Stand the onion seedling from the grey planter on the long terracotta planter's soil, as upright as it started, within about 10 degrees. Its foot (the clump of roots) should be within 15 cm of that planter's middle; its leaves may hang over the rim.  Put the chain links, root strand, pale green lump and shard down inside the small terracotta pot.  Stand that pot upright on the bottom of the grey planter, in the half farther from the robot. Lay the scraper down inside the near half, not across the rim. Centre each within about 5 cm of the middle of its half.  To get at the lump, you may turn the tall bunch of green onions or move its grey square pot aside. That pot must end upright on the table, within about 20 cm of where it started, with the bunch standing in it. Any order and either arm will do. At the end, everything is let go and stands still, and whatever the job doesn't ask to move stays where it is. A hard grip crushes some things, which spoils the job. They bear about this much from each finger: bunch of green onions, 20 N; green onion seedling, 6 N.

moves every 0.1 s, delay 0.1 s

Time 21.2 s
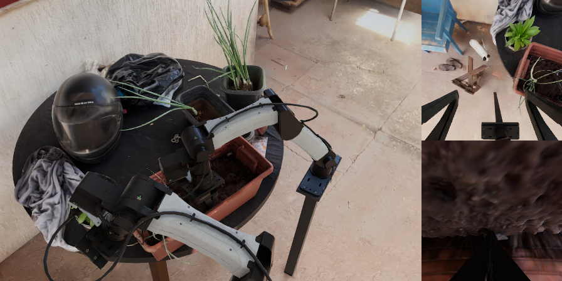C547 R503748415512597481579502561000 L444696363462589525553499585098

R484497520505501504500
R486492519505502504500
R489489514506501505532
R490486514507501507532
R491484513509501508516
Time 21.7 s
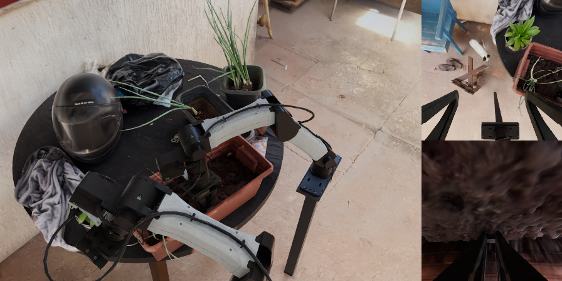C547 R500748418511598484579501561032 L444696363462589525553499585098

R491482511510502510500
R491482510508502509500
R492482508505502508500
R492482507503503507500
R492482507502503507500
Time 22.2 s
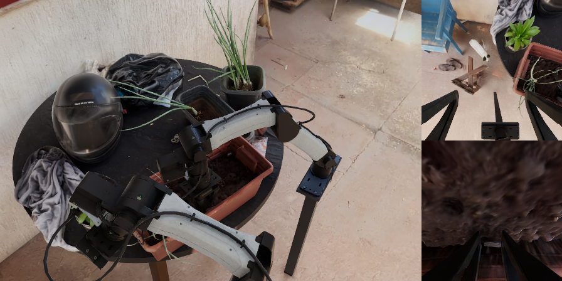C547 R500748419509599490579499562032 L444696363462589525553499585098

R492482507502503507500
R492482507502503507500
R493483506501502506500
R495483503500501505500
R497485501499501504500
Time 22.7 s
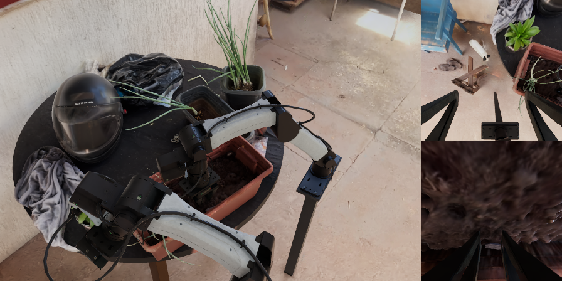C547 R498747421506600494580499561032 L444696363462589525553499585098

R499488500498501503500
R500491499498500502500
R500494499
R500498499
hold
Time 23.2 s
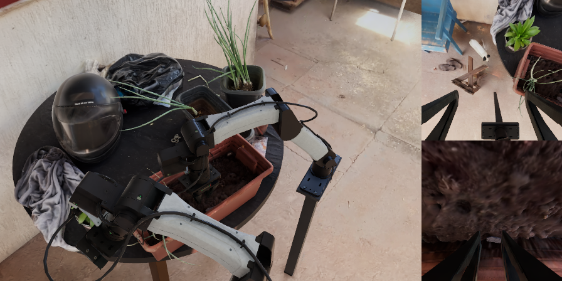C547 R498744421503600493580502560032 L444696363462589525553499585098

hold
R504501497498500498531
R507502495497500497531
R514503491494500495514
R520504489492500492500
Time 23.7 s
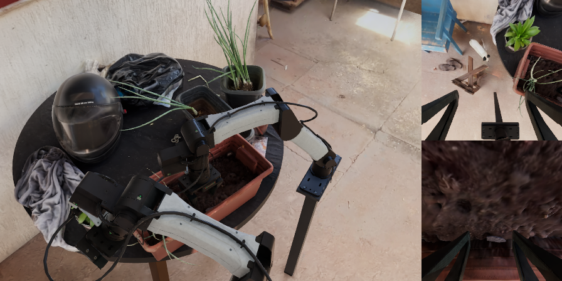C547 R498744421503600492580502560062 L444696363462589525553499585098

R524505488491500491500
R523507487491500491500
R518511489493500492500
R512514491495500495500
R509516494497500496500
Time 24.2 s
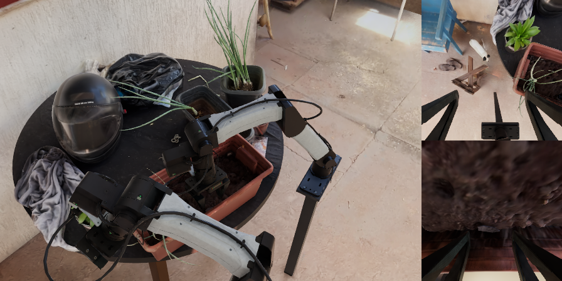C547 R505745417511598483580501560062 L444696363462589525553499585098

R508517496499500496500
R507513497499500497500
R507510497
R510508499
R512506501
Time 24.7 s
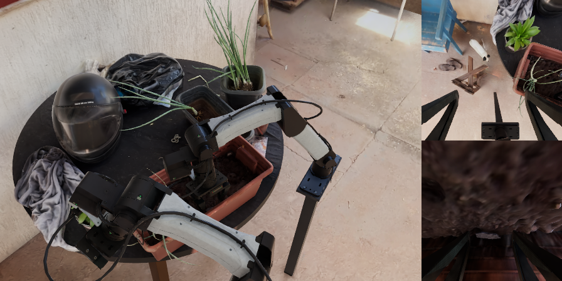C547 R505748417512598482580501559062 L444696363462589525553499585098

R513504504
R512504505
R510505507500499498500
R509507508501499498500
R508508511501499499500
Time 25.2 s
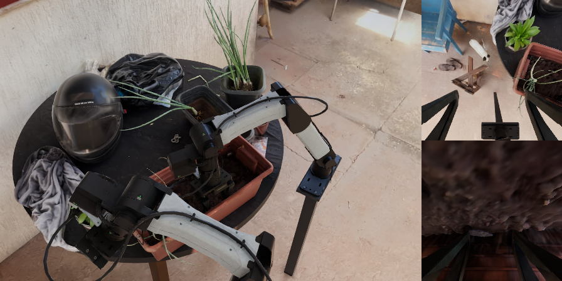C547 R509747419512598482580501559062 L444696363462589525553499585098

R507507513502499500500
R505506514
R504507515504499501500
R503508516505499501500
R503508517506499501500
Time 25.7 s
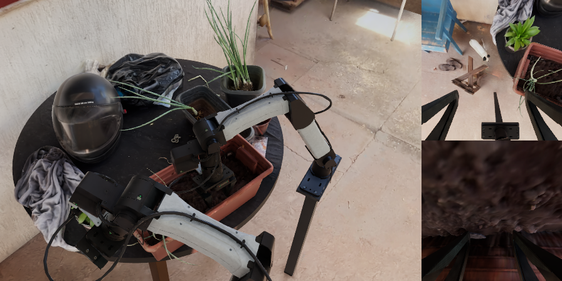C547 R509747422510598483581502559062 L444696363462589525553499585098

R501502512504498500500
R500498508503498500500
R498496503503495501495
R496495501502492503495
R494497499503487504494
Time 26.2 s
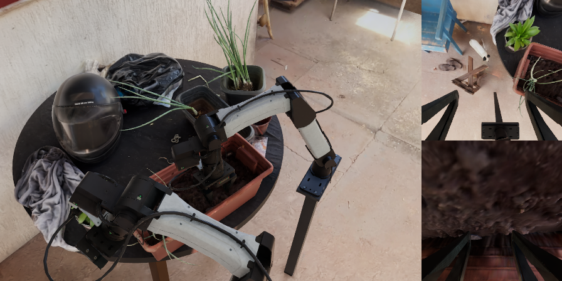C547 R509745424508599485580502560058 L444696363462589525553499585098

R495499498503482504494
R494499496504479505494
R495501494504476505494
R496504494504477504494
R497506495504480503494
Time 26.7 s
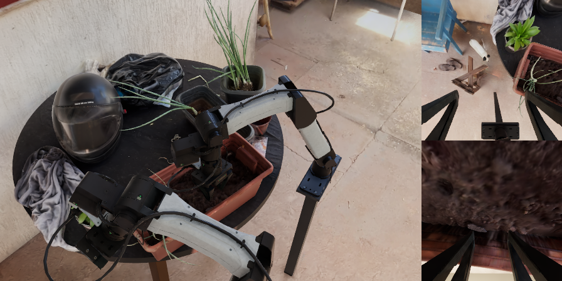C547 R506741424502599488565508576047 L444696363462589525553499585098

R498509497504486501494
R499510498504491500494
R500510499503494499494
R500511499503495498494
R500511498503496498494
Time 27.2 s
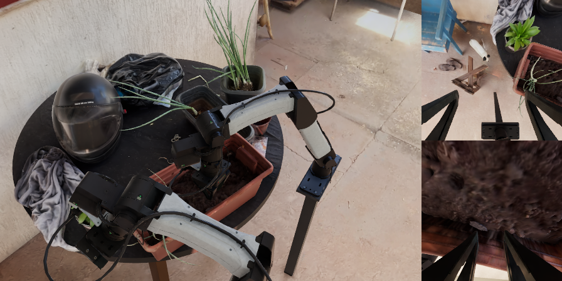C547 R506740424501599489557508581038 L444696363462589525553499585098

R500510498503497498500
R500511499502498498500
R500510500502499498500
R501508500
R501505500
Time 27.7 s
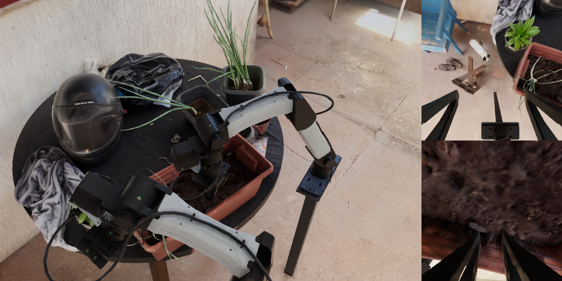C547 R505742423502600491555506583033 L444696363462589525553499585098

R501503500
R501502500
R501502500
R501502500
R501502501
R502502501
R502502500
R502502501
R501501501
hold
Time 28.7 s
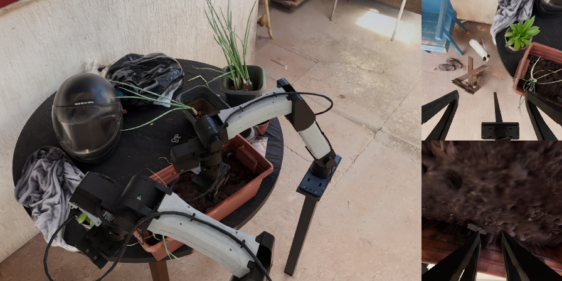C547 R506743423502600492555505583033 L444696363462589525553499585098

hold
hold
R500501499500502499529
R501501498499503498529
R500502495498507497515
R500501492497511496500
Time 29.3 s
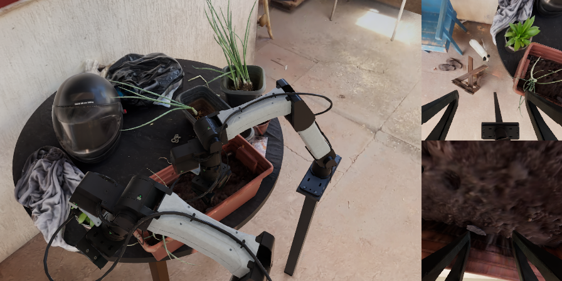C547 R506744423503600492556504583062 L444696363462589525553499585098

R500500488495516494500
R499497484494520494500
R497495482493521495500
R497494483493520495500
R498494485494517496500
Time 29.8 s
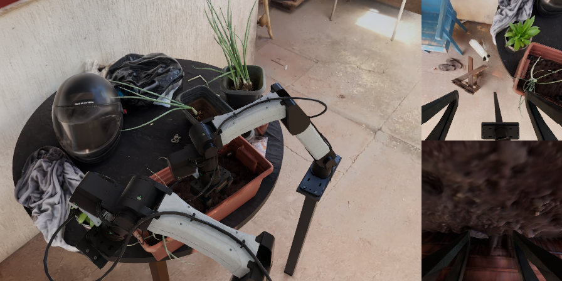C547 R507746420511599489572499569062 L444696363462589525553499585098

R497494487494514497500
R497496488495510499500
R497498490495506500500
R497499491496504501500
R499502492497502501500
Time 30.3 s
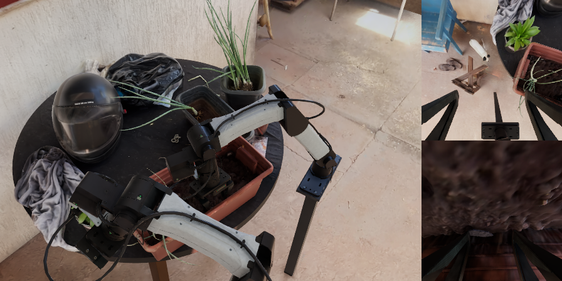C547 R507747418513598486579499561062 L444696363462589525553499585098

R501505493497501500500
R502505494
R501502495
R502502495
R502502495
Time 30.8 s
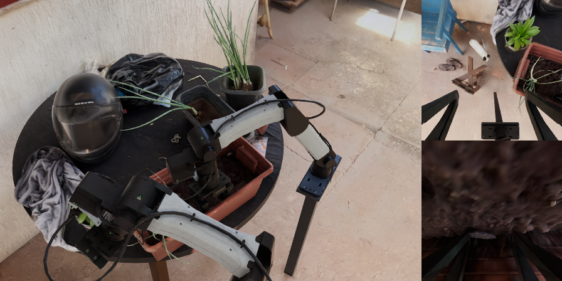C547 R507748417512598485580499560062 L444696363462589525553499585098

R502502495
R502502495
R502502495
R502502495
R502502495
R502502495
R502502495
R502502495
R502502495
R502502495
R502501497
R502501500
R504501501
R506501502
R507501503
R508501504
R509500504499501498500
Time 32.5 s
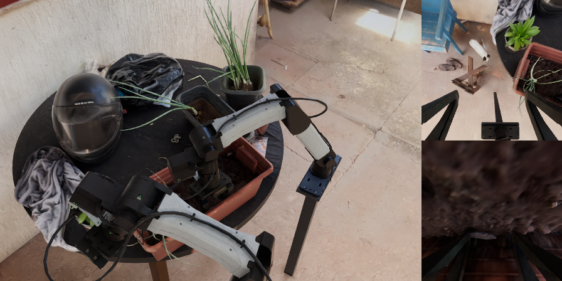C547 R507748417510598484580502560062 L444696363462589525553499585098

R509500505
R509500505
R509500506
R508500505
R506500504
